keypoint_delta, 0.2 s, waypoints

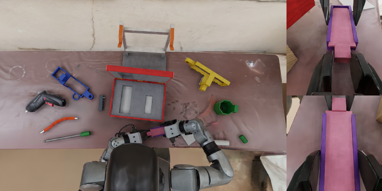R 117 831 -26, -69 71 -14, -23 -3 97, 44. L 41 833 -44, 90 37 22, 23 2 -97, 20. Camera 860, 2 98 17, 100 -2 0

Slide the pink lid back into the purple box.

R499500501491499541512501456 L508502501495500517505500479
